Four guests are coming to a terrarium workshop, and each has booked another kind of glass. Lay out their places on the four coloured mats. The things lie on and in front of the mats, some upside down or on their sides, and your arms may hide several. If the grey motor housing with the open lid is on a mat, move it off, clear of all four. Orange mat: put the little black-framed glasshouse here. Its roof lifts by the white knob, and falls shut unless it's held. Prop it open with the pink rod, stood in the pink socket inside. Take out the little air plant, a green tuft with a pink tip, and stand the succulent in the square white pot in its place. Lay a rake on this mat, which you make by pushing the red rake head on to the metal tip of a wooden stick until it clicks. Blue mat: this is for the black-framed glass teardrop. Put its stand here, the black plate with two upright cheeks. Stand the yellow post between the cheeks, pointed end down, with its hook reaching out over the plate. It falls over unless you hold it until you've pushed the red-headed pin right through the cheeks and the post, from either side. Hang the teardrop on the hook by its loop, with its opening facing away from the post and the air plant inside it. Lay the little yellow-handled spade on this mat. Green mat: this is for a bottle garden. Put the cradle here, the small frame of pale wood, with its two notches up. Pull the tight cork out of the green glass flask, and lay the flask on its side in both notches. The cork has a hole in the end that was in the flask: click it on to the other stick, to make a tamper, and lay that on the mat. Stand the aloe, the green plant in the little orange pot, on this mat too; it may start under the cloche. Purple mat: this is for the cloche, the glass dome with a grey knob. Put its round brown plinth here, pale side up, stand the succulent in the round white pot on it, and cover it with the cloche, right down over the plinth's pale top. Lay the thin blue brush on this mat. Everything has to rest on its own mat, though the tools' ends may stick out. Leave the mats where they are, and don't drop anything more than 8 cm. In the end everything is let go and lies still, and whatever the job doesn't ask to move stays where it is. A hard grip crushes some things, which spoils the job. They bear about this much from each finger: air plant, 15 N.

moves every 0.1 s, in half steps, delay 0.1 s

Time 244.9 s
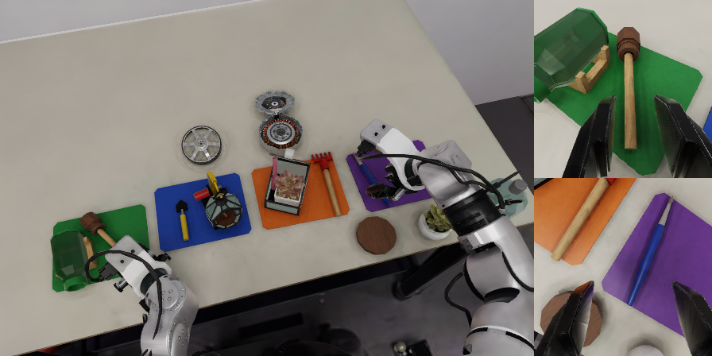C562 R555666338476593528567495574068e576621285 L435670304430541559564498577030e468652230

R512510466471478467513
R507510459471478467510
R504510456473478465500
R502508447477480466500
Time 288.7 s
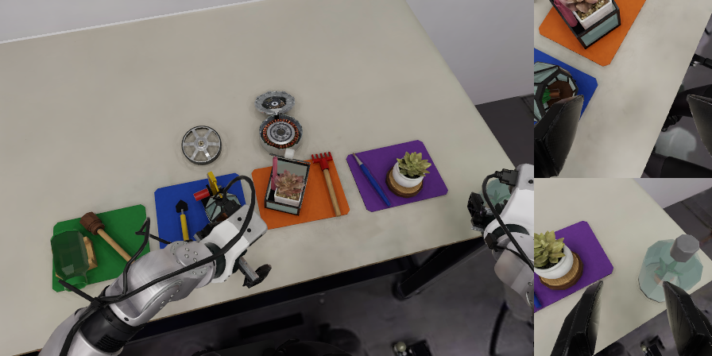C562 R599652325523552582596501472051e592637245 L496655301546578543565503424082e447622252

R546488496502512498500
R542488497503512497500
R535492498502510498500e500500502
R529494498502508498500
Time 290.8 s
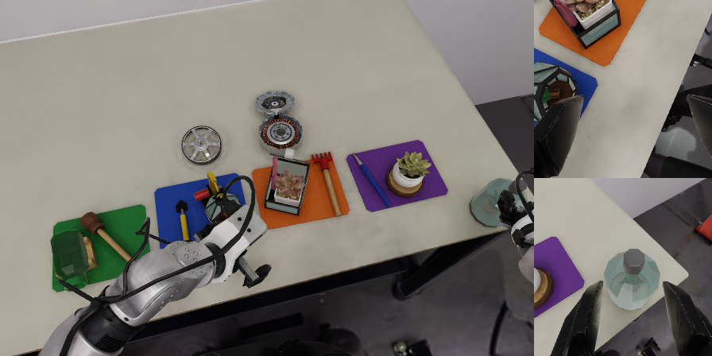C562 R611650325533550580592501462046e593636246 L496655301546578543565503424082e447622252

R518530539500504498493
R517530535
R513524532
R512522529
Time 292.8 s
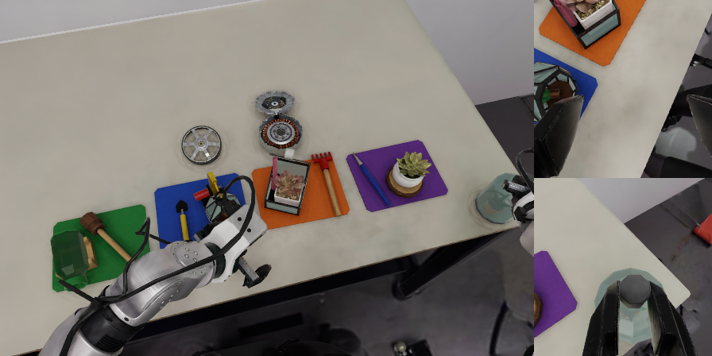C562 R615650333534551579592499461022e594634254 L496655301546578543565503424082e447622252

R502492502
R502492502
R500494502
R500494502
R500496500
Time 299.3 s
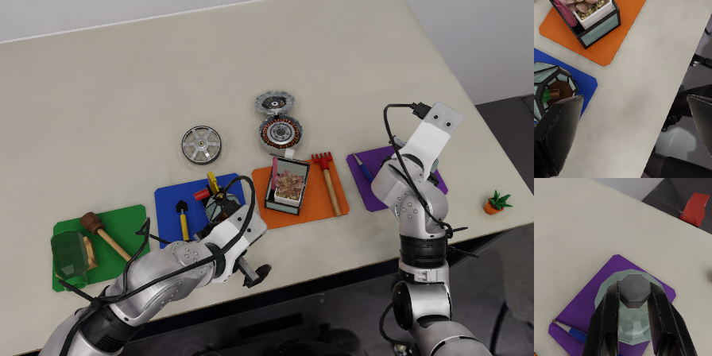C562 R575649348556548568577501436022e558643277 L496655301546578543565503424082e447622252

R502514498
R502516498
R502516498
R502516498
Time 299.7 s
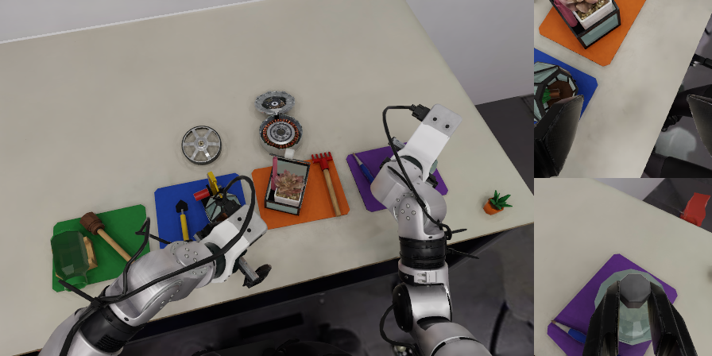C562 R575651349556548568577501436022e559643276 L496655301546578543565503424082e447622252

R502512498
R503510497
R501508496
R501508496
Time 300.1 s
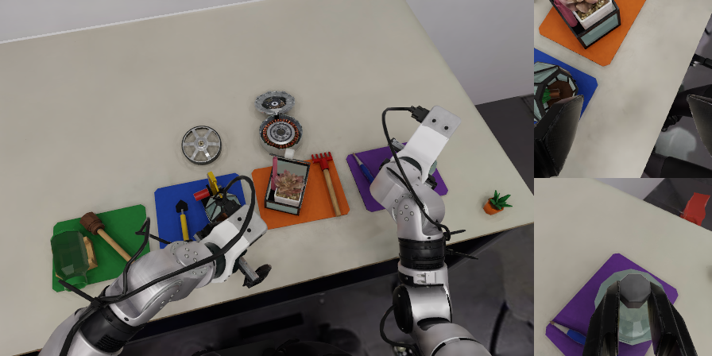C562 R575651349556548567577501436022e559644276 L496655301546578543565503424082e447622252

R500506498
R500506498
R500506498
R500504498
hold
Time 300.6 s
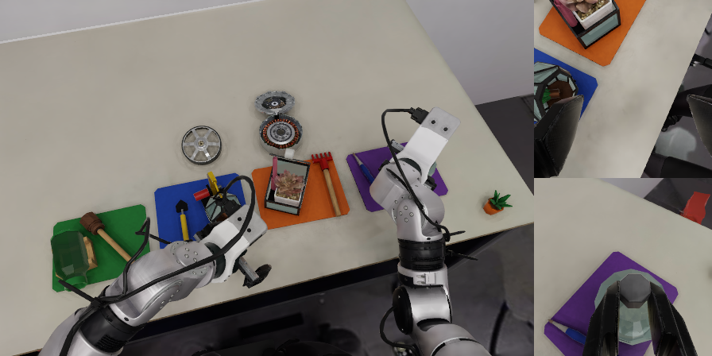C562 R575652348556549567577500436022e559644276 L496655301546578543565503424082e447622252

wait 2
R502500500500500500522
R500500500500500500522
R502500500500500500518
hold
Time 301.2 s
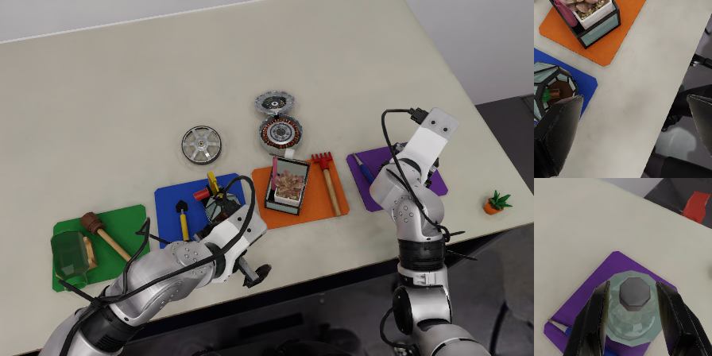C562 R575652348556549567577500436042e559644276 L496655301546578543565503424082e447622252

hold
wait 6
R487492485
R474480469
R472478444498492502500
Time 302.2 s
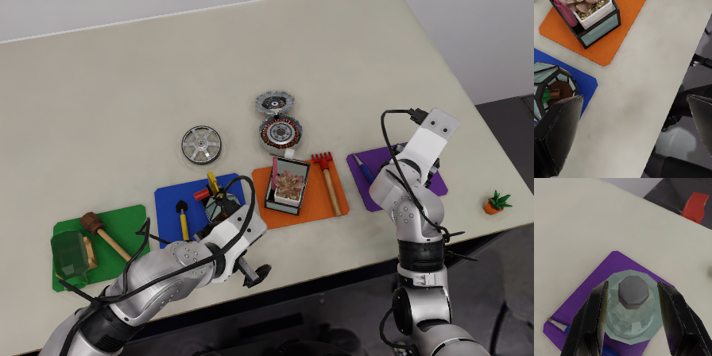C562 R574651346557548567576500436042e558645274 L496655301546578543565503424082e447622252

R477482429497484503500
R485488439497484503500
R510498449503482507505e500522463
R534514452502482511505e521524453
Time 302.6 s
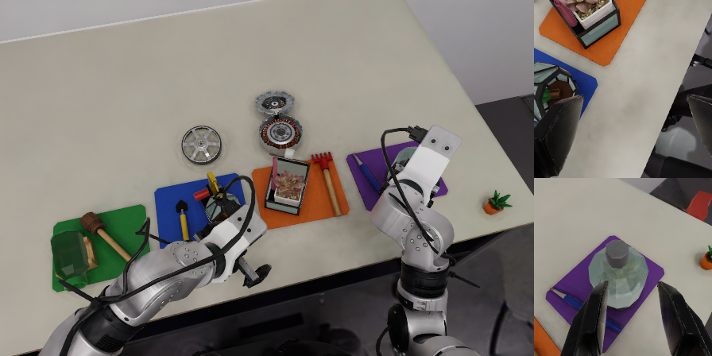C562 R571649336550550571582500442044e559649268 L496655301546578543565503424082e447622252

R552524444502482511500
R535514463504486509500
R539516474500486510500
R550522481495486513500
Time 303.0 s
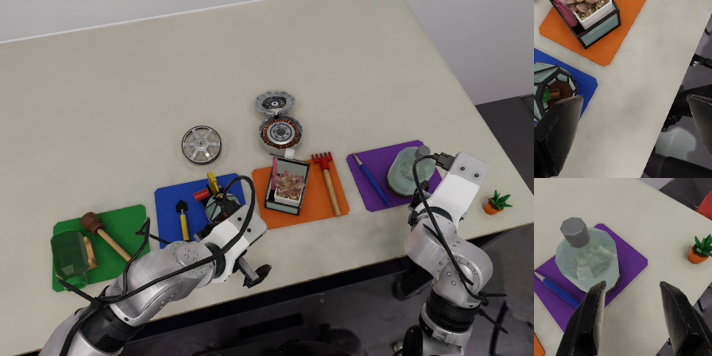C562 R579653329541552575586504450047e565652260 L496655301546578543565503424082e447622252

R569532475491488514500
R550528481491490512500e561488465
R553528485487492511500e565478476
R559528491483492512500
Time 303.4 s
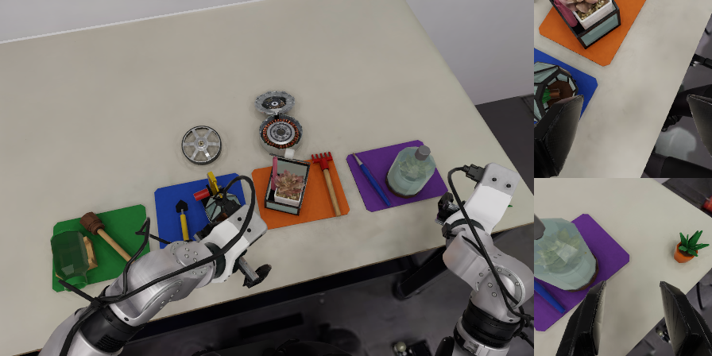C562 R591657325533559574590505456046e576649256 L496655301546578543565503424082e447622252

R570534491476492513500
R558530489481496512500
R551526491482498508500
R547522492485500505500e541464493
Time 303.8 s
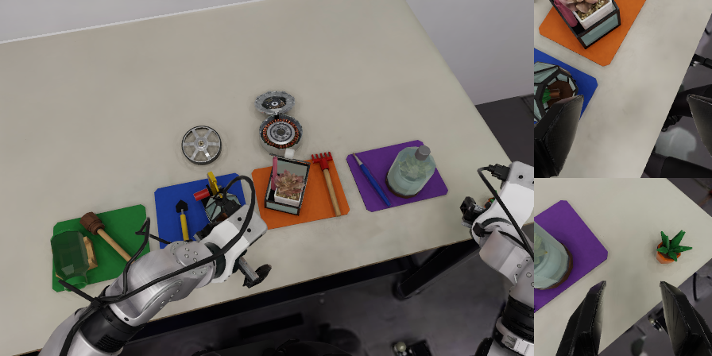C562 R599662325526568569591506460046e585643256 L496655301546578543565503424082e447622252

R551516493485502501500e542460495
R538516496487502503500
R527512498491502504500
R525508498493502503500
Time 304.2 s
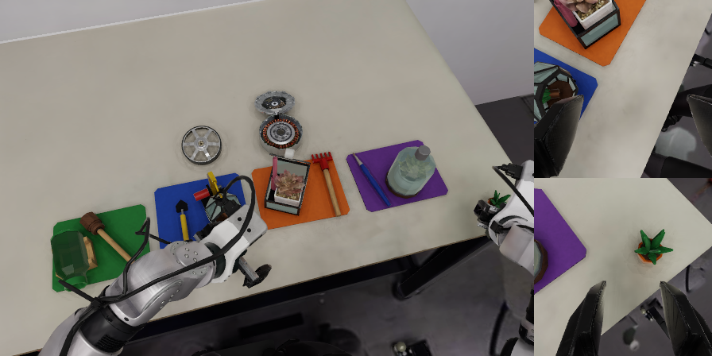C562 R606664324526573563592502460046e590638256 L496655301546578543565503424082e447622252

R525506498494504501500
R525504498494504501500
R525502498e515478499
R526502496496502501500e517478498
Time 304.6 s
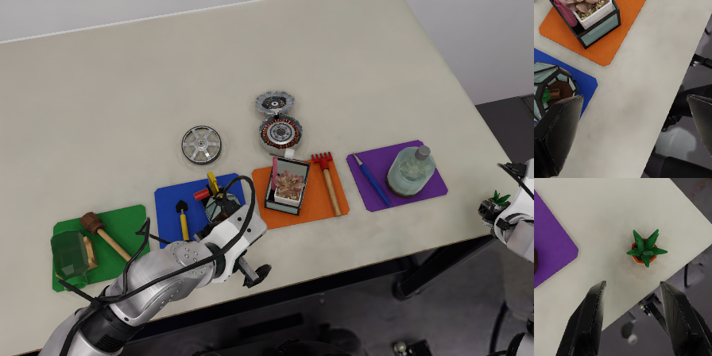C562 R609665324526576560591500460047e592635257 L496655301546578543565503424082e447622252

R521500497
R511502498
R509498498
R509496496
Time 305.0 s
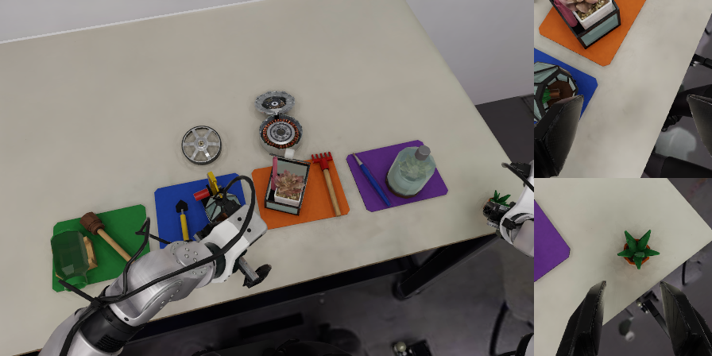C562 R610666324525577559592501460047e593634256 L496655301546578543565503424082e447622252

R509494498
R511496498
R509496498
R507496497
R504496499
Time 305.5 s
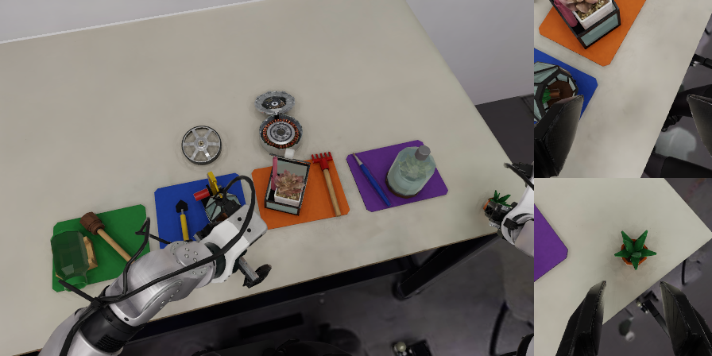C562 R611666324526577559591501459047e593634256 L496655301546578543565503424082e447622252

hold
hold
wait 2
R506518512498508500500
R509534525498518500500
